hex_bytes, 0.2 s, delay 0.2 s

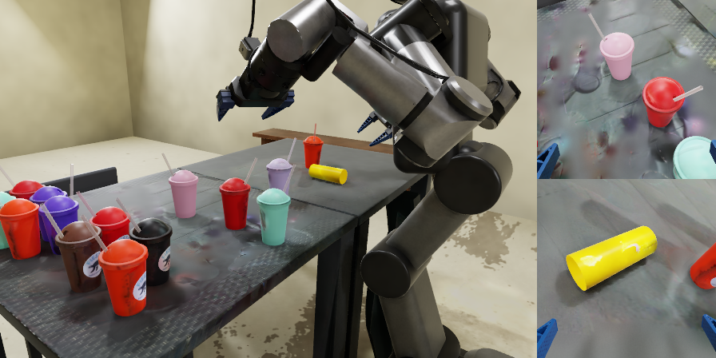R 377 289 1456, -73 68 3, -24 -30 92, 101. L -53 122 829, -42 59 69, 87 3 50, 101. Camera 459, 0 30 95, 100 -1 0

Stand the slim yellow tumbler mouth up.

8BA7AF9BC94F782348000800800800800800800000
